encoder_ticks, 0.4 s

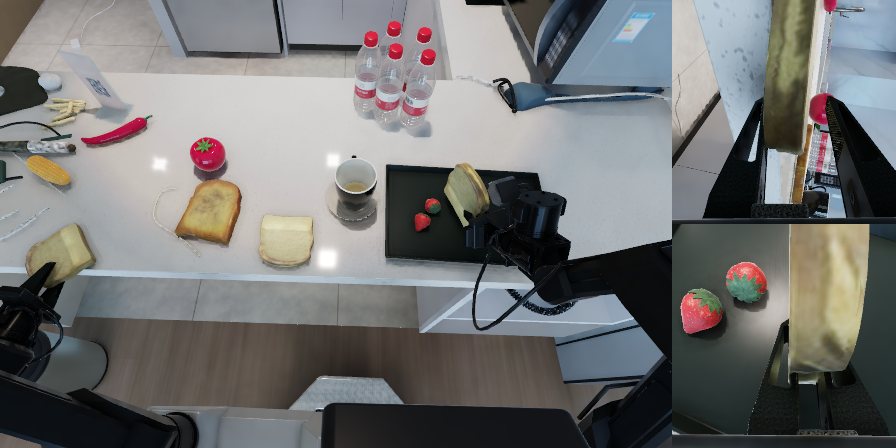R joints 12 113 -37 -42 5 -5, 422 -217 66, 76 28 -59, 34 -94 0, 10. L joints 69 140 -36 -70 -69 -58, 279 622 18, 97 -6 -24, 24 -2 97, 36. Camera 73 45 693, 45 2 -89, 4 -100 0
2183,3332,1628,1565,2106,1996,10,2836,3641,1640,1249,1260,1383,36

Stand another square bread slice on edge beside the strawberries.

2186,3332,1629,1559,2104,1996,7,2832,3613,1640,1272,1264,1378,25
